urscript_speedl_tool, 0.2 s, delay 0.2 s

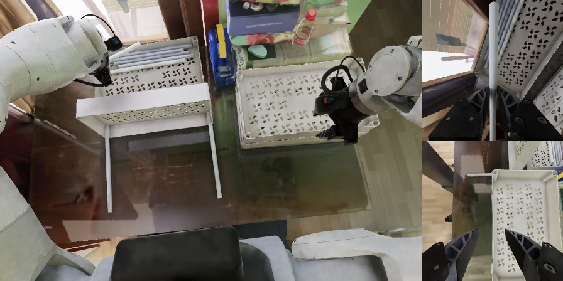R 235 663 220, -26 97 -2, -9 0 100, 47. L -347 731 427, -20 92 35, 47 40 -79, 11. Camera 892, -4 96 26, 100 4 0

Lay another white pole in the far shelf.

speedl(in_tool([0.000, 0.000, 0.000, 0.00, 0.00, 0.00]), a=5) # right
rq_move(100) # right
speedl(in_tool([0.196, 0.063, 0.147, -0.09, 0.19, 0.52]), a=5) # left
rq_move(255) # left
